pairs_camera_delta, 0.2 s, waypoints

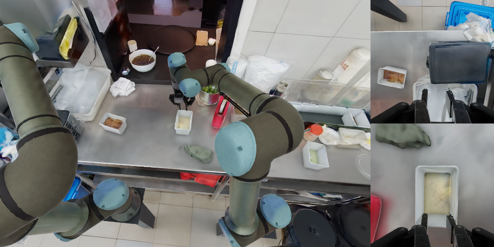R -10 -89 1020, 7 56 82, -99 -4 12, 30. L -622 -122 722, -1 40 92, -100 -9 3, 30. Camera 957, 2 -55 -84

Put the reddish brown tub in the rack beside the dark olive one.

R: position x=-37 y=+30 z=-1 rotation rx=-0.1 ry=+0.4 rz=-0.3 grip=+1 | L: position x=+0 y=+0 z=+0 grip=+1
